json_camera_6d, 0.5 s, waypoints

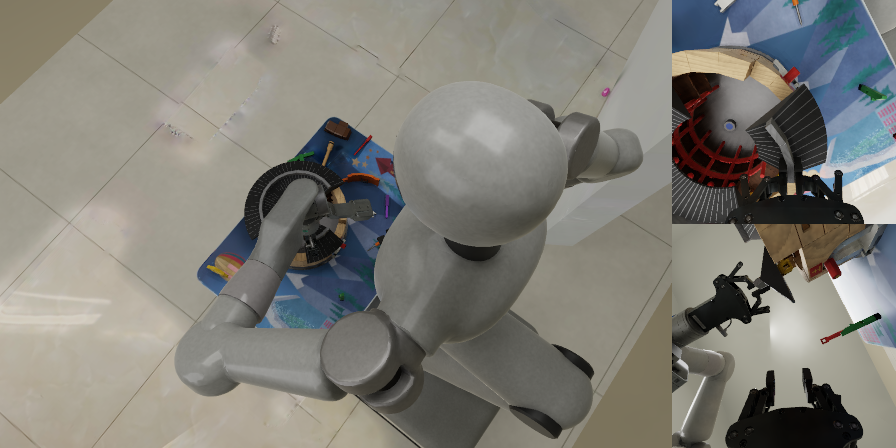R 118 47 1319, -91 40 -13, 17 64 75, 30. L -62 39 1323, 1 30 95, 29 91 -29, 7. Camera 1431, 0 -30 -95
{"right": {"position": [0.118, 0.047, 1.319], "rotation": [-0.382, -0.656, 0.651, 0.171, 0.642, 0.747], "gripper": 0.030}, "left": {"position": [-0.062, 0.039, 1.323], "rotation": [0.958, -0.274, 0.080, 0.286, 0.914, -0.288], "gripper": 0.007}}

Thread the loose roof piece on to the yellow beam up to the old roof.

{"right": {"position": [0.118, 0.047, 1.319], "rotation": [-0.382, -0.655, 0.651, 0.172, 0.642, 0.747], "gripper": 0.030}, "left": {"position": [-0.071, 0.040, 1.323], "rotation": [0.983, -0.179, 0.047, 0.185, 0.937, -0.297], "gripper": 0.002}}
